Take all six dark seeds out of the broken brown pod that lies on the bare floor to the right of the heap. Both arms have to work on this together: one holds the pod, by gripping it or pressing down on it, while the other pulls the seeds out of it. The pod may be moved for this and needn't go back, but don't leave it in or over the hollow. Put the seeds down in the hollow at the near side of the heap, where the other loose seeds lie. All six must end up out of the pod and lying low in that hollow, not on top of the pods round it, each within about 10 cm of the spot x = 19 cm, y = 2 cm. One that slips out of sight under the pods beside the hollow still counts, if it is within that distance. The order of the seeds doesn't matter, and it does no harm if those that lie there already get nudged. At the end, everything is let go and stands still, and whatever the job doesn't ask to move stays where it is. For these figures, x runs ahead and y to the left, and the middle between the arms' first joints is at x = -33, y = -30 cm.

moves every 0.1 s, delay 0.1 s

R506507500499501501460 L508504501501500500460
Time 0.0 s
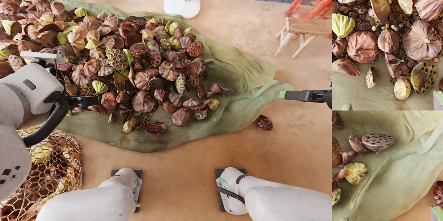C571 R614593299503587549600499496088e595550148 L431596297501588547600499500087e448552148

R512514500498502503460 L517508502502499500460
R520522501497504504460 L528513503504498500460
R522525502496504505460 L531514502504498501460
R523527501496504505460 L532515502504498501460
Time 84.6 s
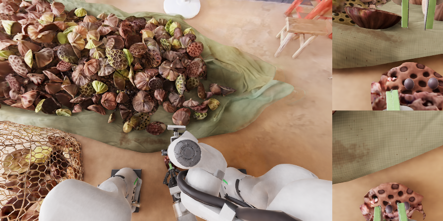C571 R513668249497600499600503505020e592524212 L508681233472538588595500530000e432597130

R508509490498498498500 L501511496
R509511488498498498500 L501511496
R506509491498498499500 L501511496
R503505495 L501511496
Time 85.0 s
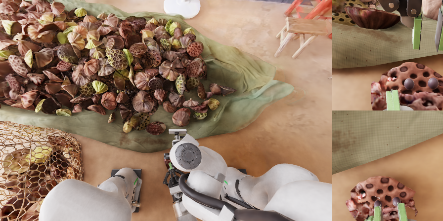C571 R517672245500600496600501508020e591524212 L508681233472538588595500530000e432597130

R502504497499499499500 L501511496
R502505496 L501511496
R504506495499498499500 L501511496
R503505495 L501511496
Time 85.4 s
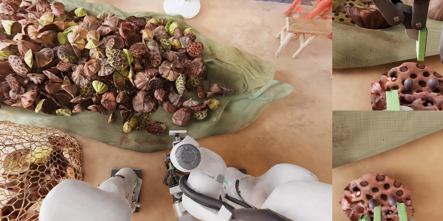C571 R518674243501600494599500510020e590524213 L508681233472538588595500530000e432597130

R503505496499499499500 L501511496
R502505497 L501511496
R501503498 L501511496
L501511496
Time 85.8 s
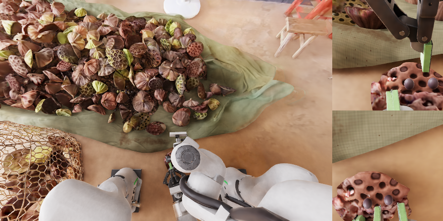C571 R519676242502600493599499511020e589524213 L508681233472538588595500530000e432597130

L501511496
L501511496
L501511496
L501511496
L501511496
L501511496
L501511496
L501511496
L501511496
L501511496
L501510496
R500506500 L501510496
R500513501 L501511496
R499517501 L501511496
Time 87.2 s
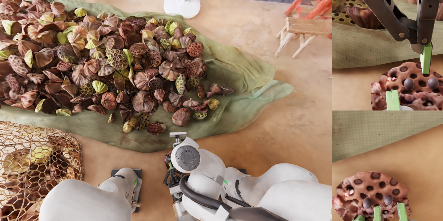C571 R519677241502600493599498511020e588524214 L508681233472538588595500530000e432597130

R499516501 L501511496
R498512500 L501510496
R499511501 L501510496
R498507501500500501480 L501511496
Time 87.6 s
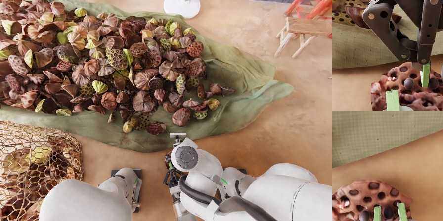C571 R519682241502600493599498511020e581525216 L508681233472538588595500530000e432597130

R498503501500500501480 L501511496
R499501500500499500482 L501510496
R500501500500499500490 L501510496
R500501500500500500490 L501510496
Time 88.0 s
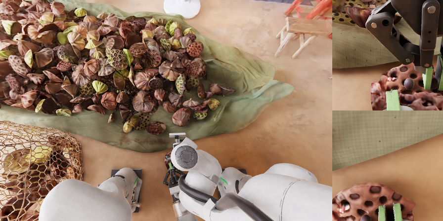C571 R519684242502600493599499512010e579526216 L508681233472538588595500530000e432597130

R500501500500500500490 L501511496
R500498500 L501511496
R500495500 L501510496
R500489500 L501510496
R500483500 L501511496
R500481501 L501511496
